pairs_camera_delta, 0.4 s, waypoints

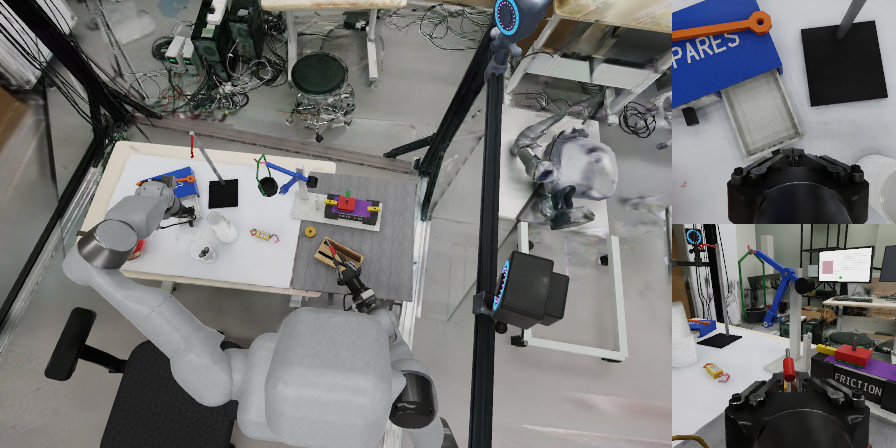R -6 103 1177, -49 -70 52, 86 -47 19, 14. L -556 -25 1304, -2 19 98, 100 1 2, 0. Camera 1294, 1 -36 -93

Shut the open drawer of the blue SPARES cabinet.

R: grip=-14 | L: position x=-8 y=-9 z=+33 rotation rx=+2.9 ry=+0.4 rz=+0.1
